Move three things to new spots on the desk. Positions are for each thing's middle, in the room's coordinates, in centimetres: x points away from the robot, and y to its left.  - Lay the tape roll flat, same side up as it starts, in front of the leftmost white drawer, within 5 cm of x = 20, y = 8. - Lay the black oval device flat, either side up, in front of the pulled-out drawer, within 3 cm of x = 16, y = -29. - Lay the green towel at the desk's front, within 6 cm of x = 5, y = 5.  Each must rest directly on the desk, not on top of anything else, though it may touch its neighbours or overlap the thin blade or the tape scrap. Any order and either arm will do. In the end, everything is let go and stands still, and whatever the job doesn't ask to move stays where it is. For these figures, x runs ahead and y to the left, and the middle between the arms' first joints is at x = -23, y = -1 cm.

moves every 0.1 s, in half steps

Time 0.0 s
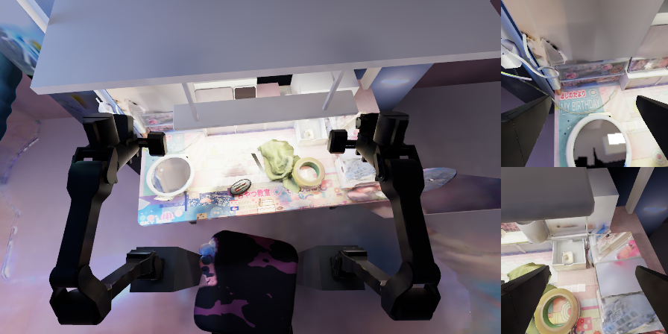C567 R574663344501565576600501498087 L421663345502565576600501496086

R498506500500502502500
R492520499497506506500
R486540497495510514500
R481558492492516519500
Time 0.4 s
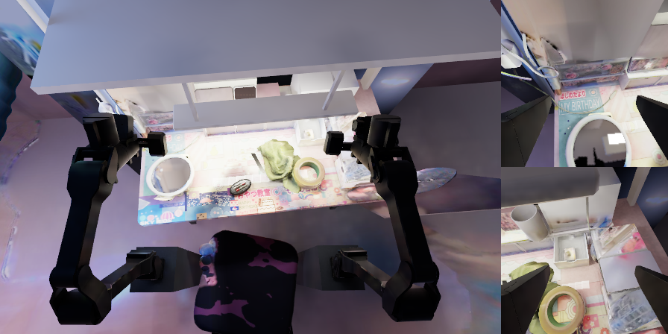C567 R572669344501567574600506492086 L421663345502565576600501496086

R475576488492522523500
R471588483490526525500
R472594475490530527500
R473598470490532527500
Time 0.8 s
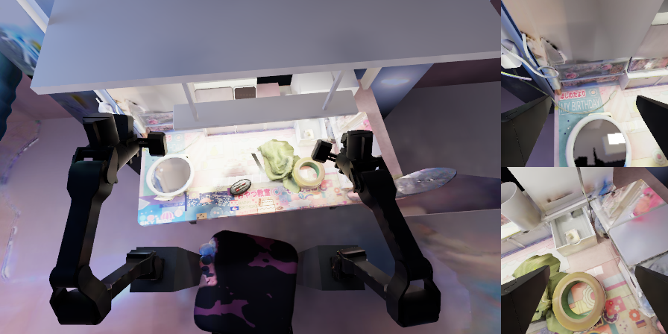C567 R567687339503573568594521473086 L421663345502565576600501496086

R475602462492532525500
R477596460492530523500
R482590458492528521500
R487576461494526518500
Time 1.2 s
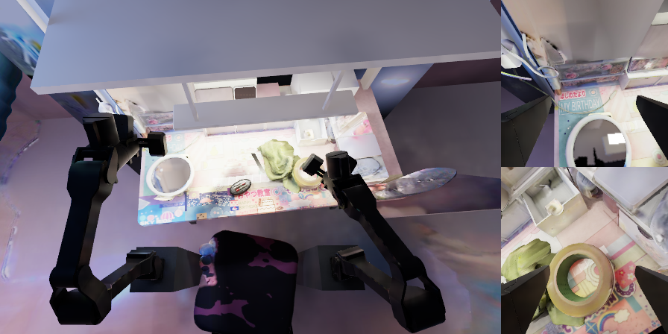C567 R563705331506577563582532453086 L421663345502565576600501496086

R491562465497522514500
R494546471499518510500
R497526484499510506500
R501508494
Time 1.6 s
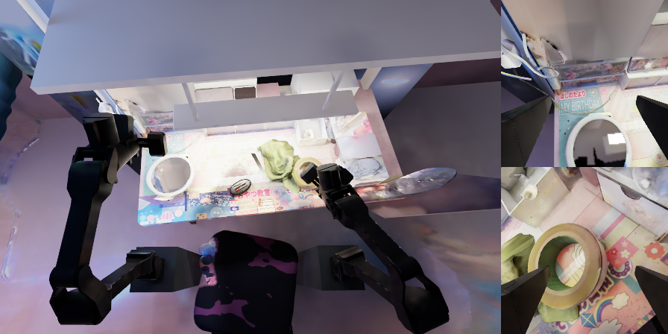C567 R562714326508579561574536443086 L421663345502565576600501496086

hold
hold
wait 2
R498508504489500491466
R495514508477498484466
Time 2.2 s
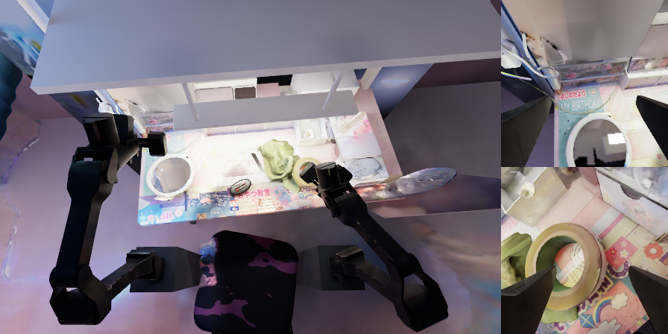C567 R562714326511581557576531442062 L421663345502565576600501496086

R495510506483498488479
R499510506485498491500
R499514506483498488506
R499514506481498486500
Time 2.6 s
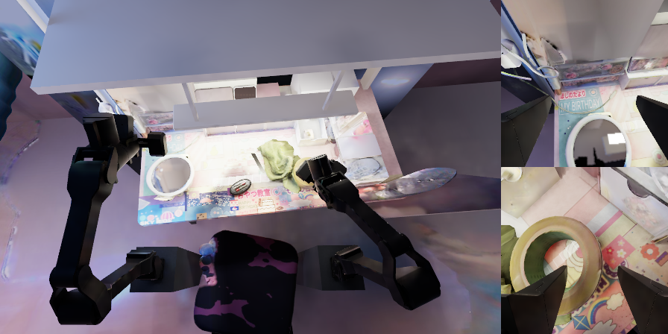C567 R562717327517587547578517440051 L421663345502565576600501496086

R500508504487500491500
R500508504491500493500
R502508504493500493500
R502508504493500493500
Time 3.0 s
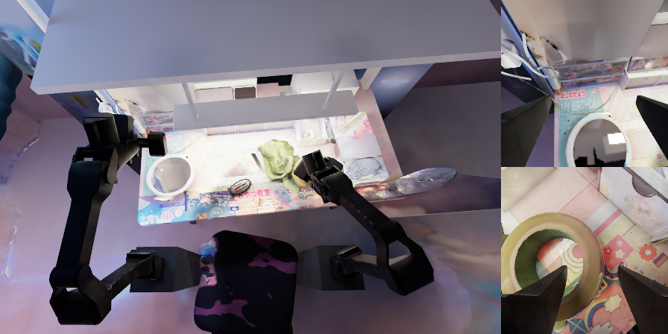C567 R562719328522589541579508440051 L421663345502565576600501496086

R502508504492500495500
R504510504492500495500
R502510504492500495500
R500504504
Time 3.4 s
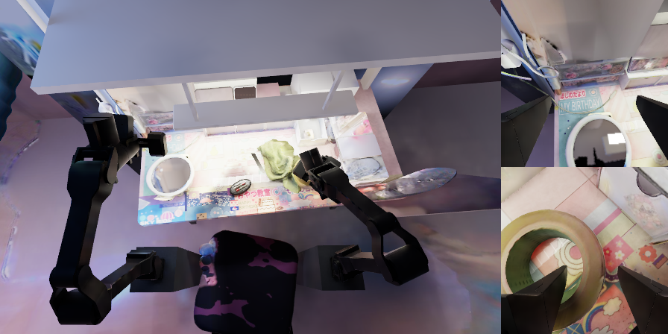C567 R562720328525590536579502439051 L421663345502565576600501496086

R502504504498500498500
R504506502496500498500
R504508504
R504508504498502498500
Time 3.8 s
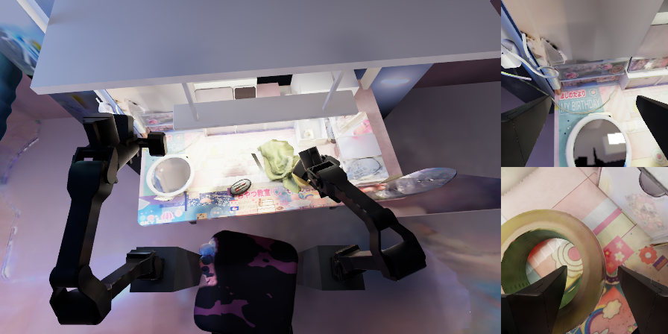C567 R563722329526590534579500439051 L421663345502565576600501496086

R502508502496502496500
R502508504
R502506504498500498500
R502504502
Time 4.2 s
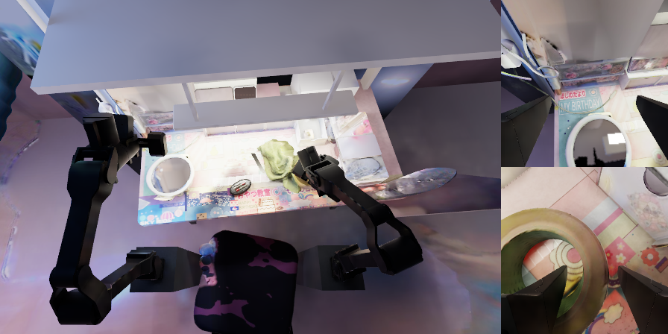C567 R563723329528590533579498439051 L421663345502565576600501496086

hold
hold
hold
R502500502500500500460
R500502500500500500460
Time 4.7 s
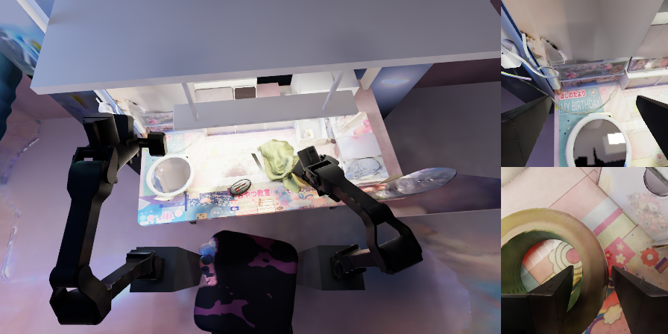C567 R563723329528590532579497439030 L421663345502565576600501496086

R500500500500500500462
R500500500498500500480
R500500500498500500481
R500500500500500500481
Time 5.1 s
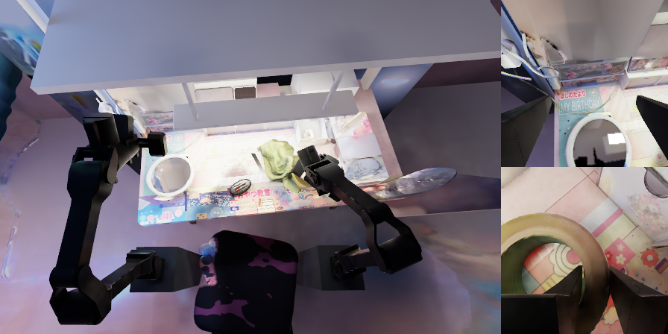C567 R563723330528590532579497439020 L421663345502565576600501496086

R500500500500500500481
R503480494502500500490
R503456490506498503490
R493434487512494503490
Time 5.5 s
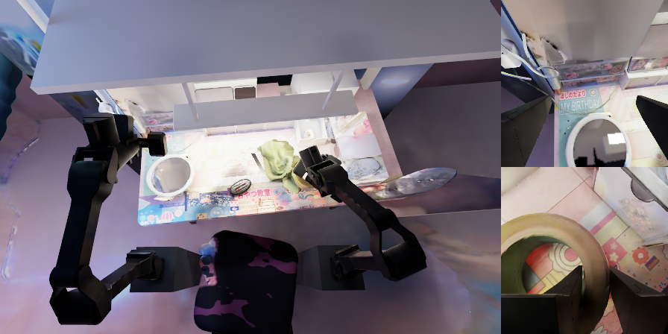C567 R563718328527590534580499440020 L421663345502565576600501496086

R483428488518488506490
R465430485520482506490
R453434484520476506490
R441438483519472508490
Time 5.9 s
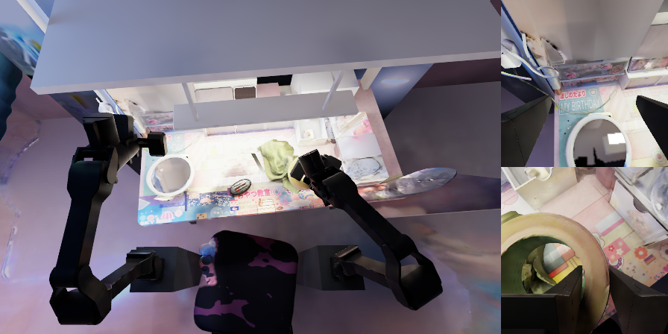C567 R557707325520587546586507449020 L421663345502565576600501496086

R437440484519470508490
R460464493512482505490
R486484499506494503490
R502496502
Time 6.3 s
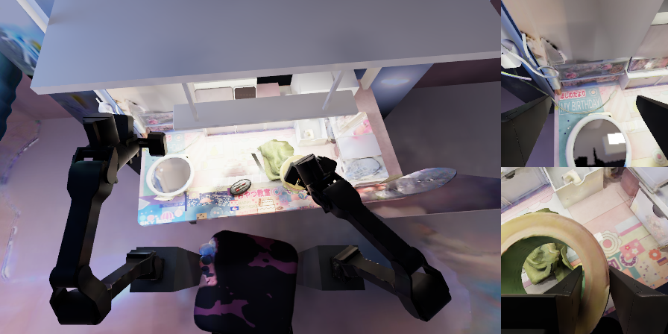C567 R550700323510583555592514462020 L421663345502565576600501496086

R500496502
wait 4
R492498505
R474498522502496500490
R446498543504490500490
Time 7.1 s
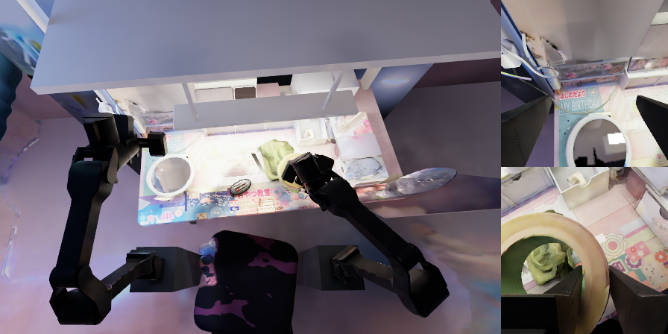C567 R546699326509582556592515464020 L421663345503565576600501496086

R418502563506486503490
R393510575506482503490
R377520580508482503490
R365532577508480503490
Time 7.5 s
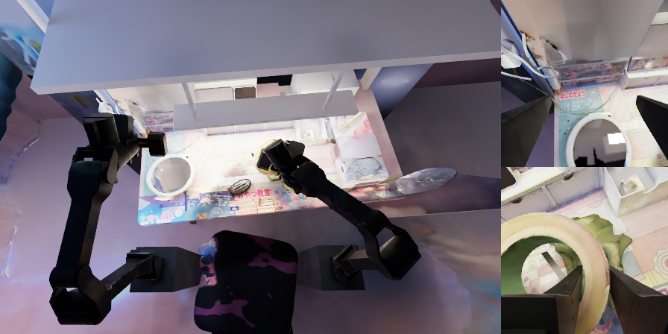C567 R524702341500580561595518476020 L421663345503565576600501496086

R359544570508480505490
R360552560508480505490
R372558545506482505490
R391554533506484503490
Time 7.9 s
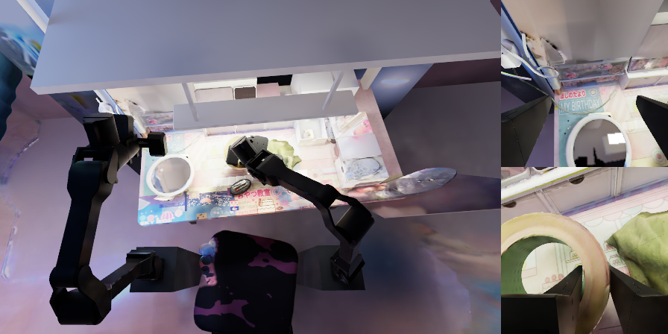C567 R498713352490577563597521489020 L421663345503565576600501496086

R416546521506488503490
R449530512504492502490
R482512504
hold
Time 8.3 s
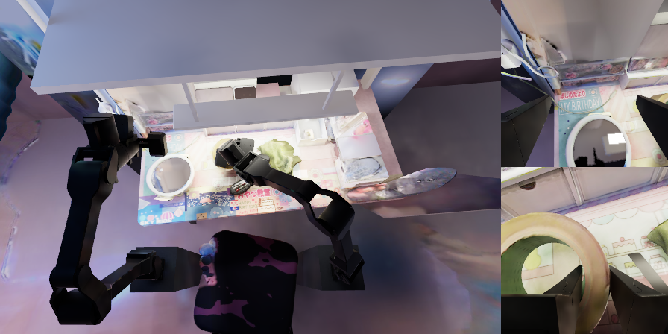C567 R489719354486575564597523494020 L421663345503565576600501496086

hold
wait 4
R498502504493500491490
R497504508487500485490
R495506508485500483490
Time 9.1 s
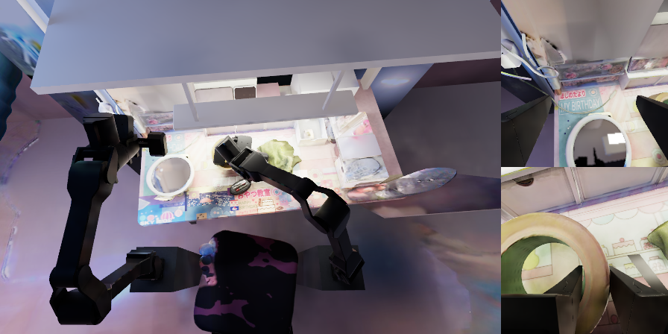C567 R489719355491579560598516493020 L421663345503565576600501496086

R497508508487500485490
R495508506489498487490
R497508506489498487490
R495506506489500487490
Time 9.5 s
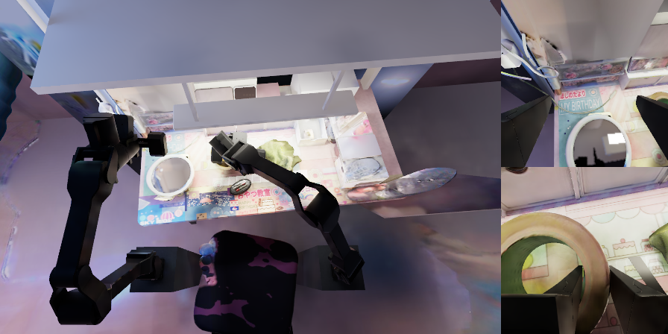C567 R488720356498584553600506493020 L421663345503565576600501496086

R497504506493500491490
R498506502495500494490
R498508502497500494490
R498510502495500494490
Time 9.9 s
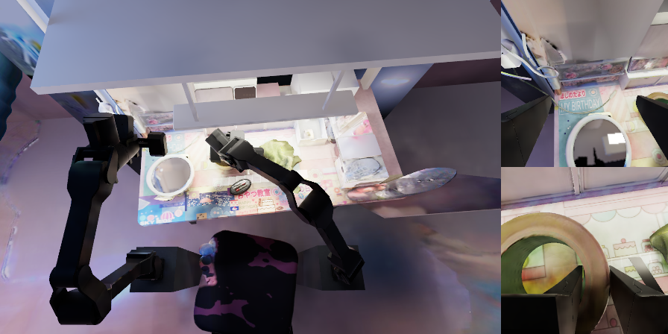C567 R488721357502586550600501493020 L421663345503565576600501496086

R496508504494498495490
R496508504494500495490
R496508504497500494490
R498508502
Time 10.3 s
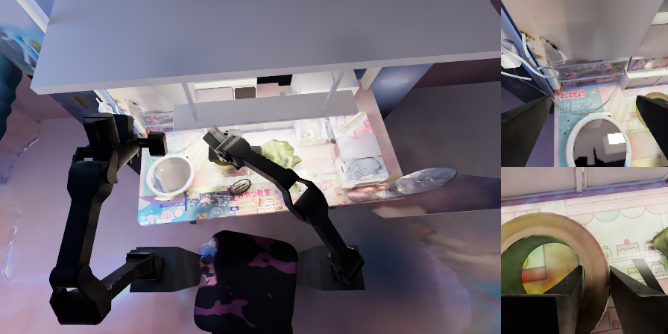C567 R487722357505588548600498494020 L421663345503565576600501496086

R500508500
R502508500
R502508500
R502508500
R500508498
R500506498
R502506500
R504506500
R502506498
R500506498
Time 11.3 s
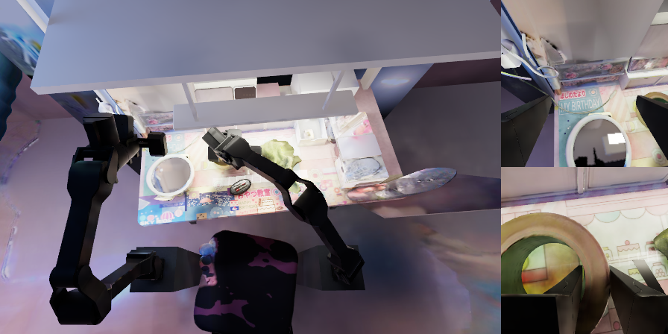C567 R487722357505588548600497494020 L421663345503565576600501496086

R502506498
R502506500498500498540
R502502500498500500540
R501490490500502504540
R496468480505502510525
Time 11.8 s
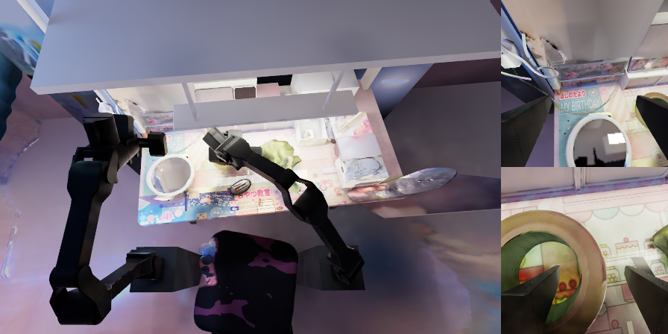C567 R487723357506588547600497493065 L421663345503565576600501496086

R498460476509506515505
R498462476508508519500
R502464474508510521500
R502464472510512523500
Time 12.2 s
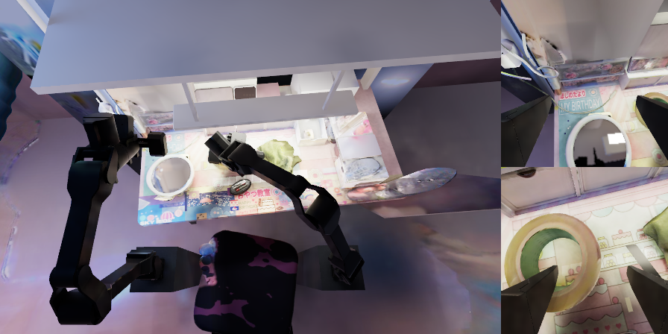C567 R487715351497585553599511487070 L421663345503565576600501496086

R501466466510512527500
R503466464510512527500
R502478478507506517500
R501490494503502506500
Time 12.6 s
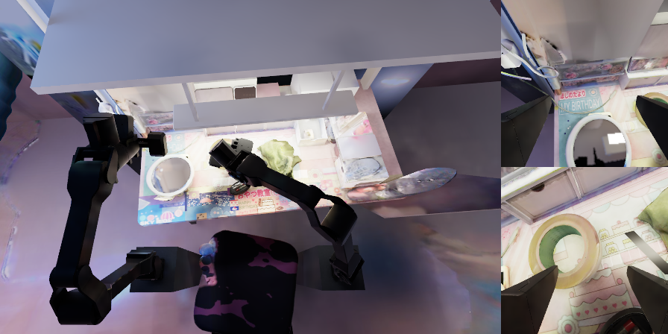C567 R487710346489581558595526482070 L421663345503565576600501496086

hold
hold
R498500496498502500500
R497508488492506499500
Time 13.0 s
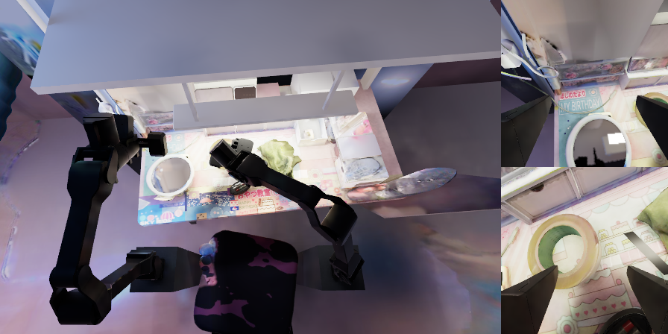C567 R487710346489581558595526482070 L421663345503565576600501496086

R496518480484514499500
R493524469478522496500
R494528459476528494500
R496530449475532490500
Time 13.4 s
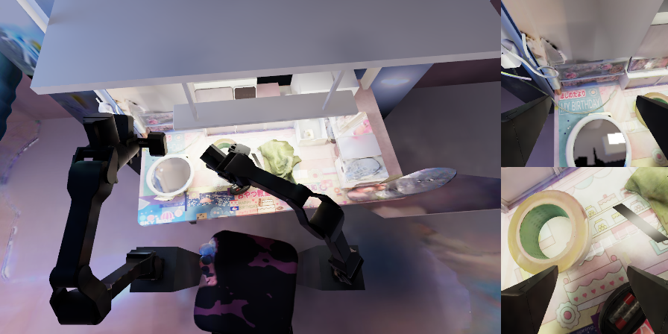C567 R486715338502589546591518463070 L421663345503565576600501496086

R501526448477536488500
R507520448479536486500
R508514451485534487500
R510508455489530487500
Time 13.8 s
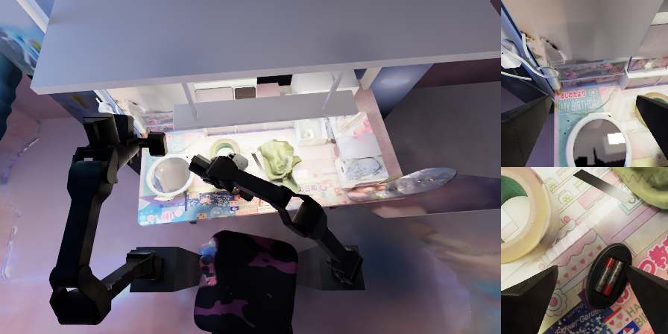C567 R487719328521592533580503441070 L421663345503565576600501496086

R509504467493524489500
R506500480497514492500
R501500492498506496500
hold
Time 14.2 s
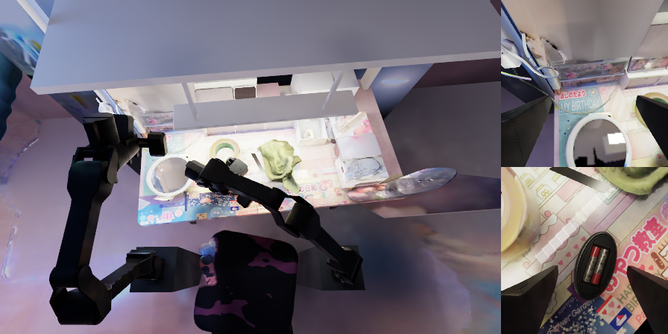C567 R488719324528592528575497434070 L421663345503565576600501496086

hold
hold
hold
R502504500500508502500
R502512496498514504500
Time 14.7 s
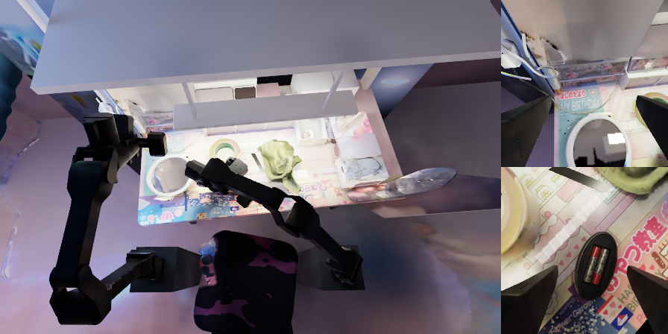C567 R488720324528592528573498432070 L421663345503565576600501496086

R502514496498516504500
R502512496498514504500
R502510498498512502500
R502512498498510502500
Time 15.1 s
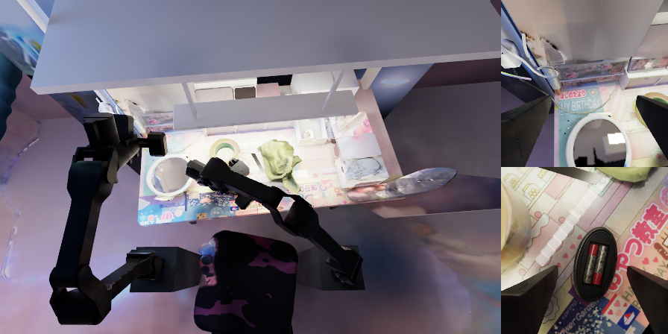C567 R489722324529593524566499425070 L421663345503565576600501496086

R504510498498508502500
R504510500500508502500
R502508500500506500500
R502508500498506500500
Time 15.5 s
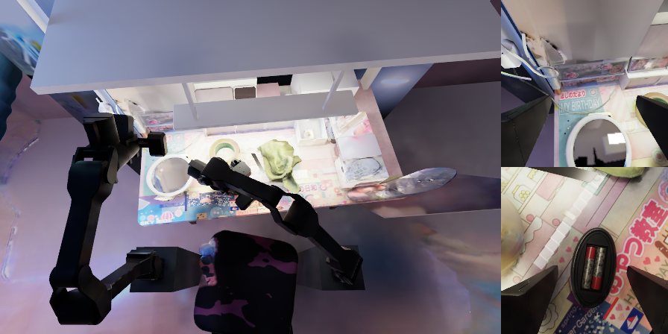C567 R489724324529593522563499422070 L421663345503565576600501496086

R502508500
R502508500500504502500
R504508502
R504510502500504500500
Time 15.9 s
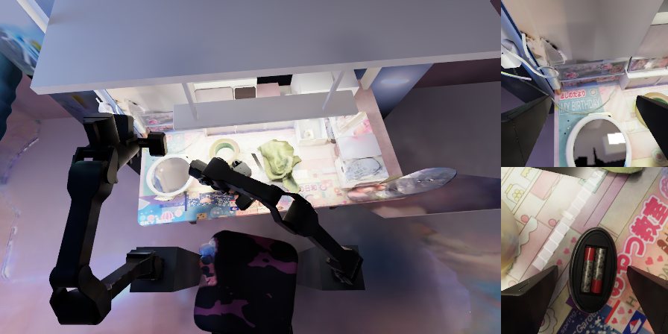C567 R490726324529593521561499421070 L421663345503565576600501496086

R502508502500504500500
R502508500500504500500
R502506500
hold
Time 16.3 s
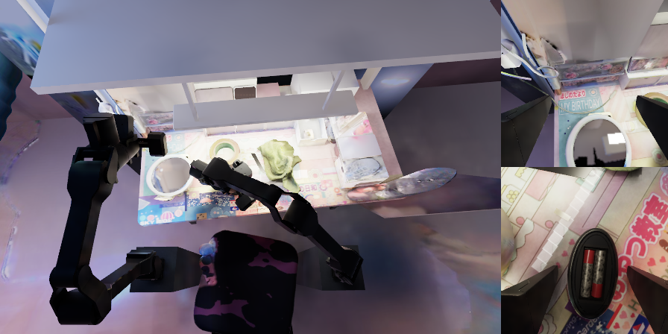C567 R490727324530593521559499419070 L421663345503565576600501496086

hold
hold
R500500500498500500460
R500500500498500502460
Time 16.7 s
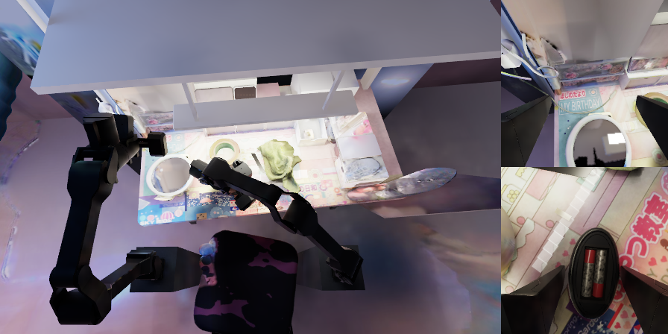C567 R490727324530593521559499419051 L421663345503565576600501496086

R500500500500500500460
R500502500500500500460
R500500502500500500460
R498500500500500500460
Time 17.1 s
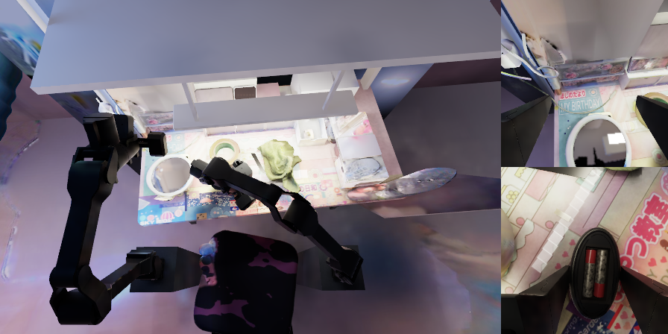C567 R490727325530593520559499419046 L421663345503565576600501496086

R506486499504494504490
R512470499507486511490
R532456497511482515490
R549448494513480515490
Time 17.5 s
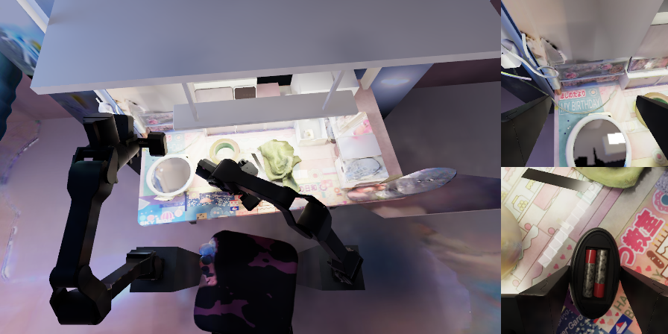C567 R493722324523594525565505424046 L421663345503565576600501496086

R569440490517482516490
R579434489519482516490
R591432488517486512490
R594432486517490510490
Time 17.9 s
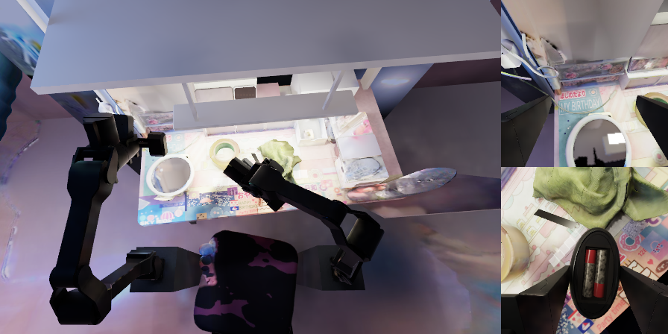C567 R508709322508592538572521434046 L421663345503565576600501496086

R594432486517496510490
R594432486515498507490
R596432486516500505490
R598432486518502506490
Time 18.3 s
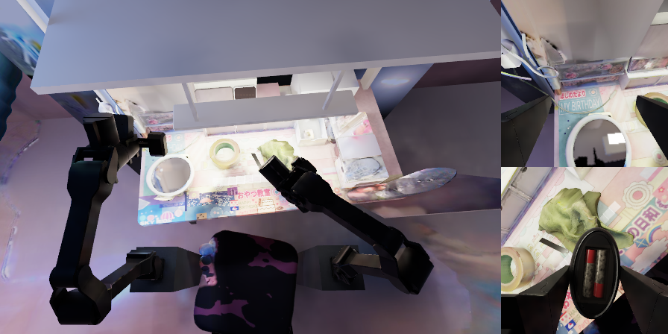C567 R529693319502587549571533438046 L421663345503565576600501496086

R559460491510502503490
R518486496
hold
hold
